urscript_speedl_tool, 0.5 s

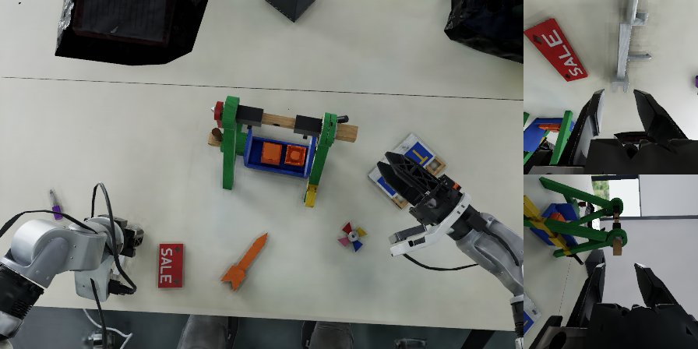R 171 642 173, -75 0 66, 0 -100 1, 40. L -221 794 96, 7 97 23, -97 1 25, 39. Camera 834, 0 97 24, 100 0 0

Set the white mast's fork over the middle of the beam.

speedl(in_tool([0.000, 0.000, 0.000, 0.00, 0.00, 0.00]), a=5) # right
rq_move(126) # right
speedl(in_tool([0.002, 0.002, 0.026, 0.00, 0.00, 0.00]), a=5) # left
rq_move(125) # left
